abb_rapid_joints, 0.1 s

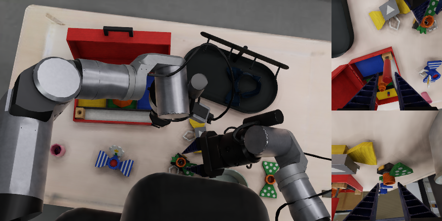R joints -18 -25 32 -76 -71 68 -5, 220 -39 49, -17 59 -79, -96 -28 0, 41. L joints -84 26 -98 -79 79 62 114, 339 47 122, -2 3 -100, -98 21 2, 36. Camera 137 10 1222, 18 2 -98, 14 -99 0
T_ROB_R: MoveAbsJ [-18.4,-25.1,31.6,-75.9,-70.9,68.1,-5.3], vmax, fine, tool0;
T_ROB_R: g_MoveTo 41.1;
T_ROB_L: MoveAbsJ [-83.8,26.1,-98.2,-79.4,79.4,61.9,113.9], vmax, fine, tool0;
T_ROB_L: g_MoveTo 35.9;

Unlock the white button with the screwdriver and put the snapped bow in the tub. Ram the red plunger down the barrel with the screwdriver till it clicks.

T_ROB_R: MoveAbsJ [-18.6,-24.3,32.0,-74.6,-70.5,67.5,-5.8], vmax, fine, tool0;
T_ROB_R: g_MoveTo 42.0;
T_ROB_L: MoveAbsJ [-82.5,25.6,-97.6,-78.6,78.4,61.8,114.1], vmax, fine, tool0;
T_ROB_L: g_MoveTo 36.3;
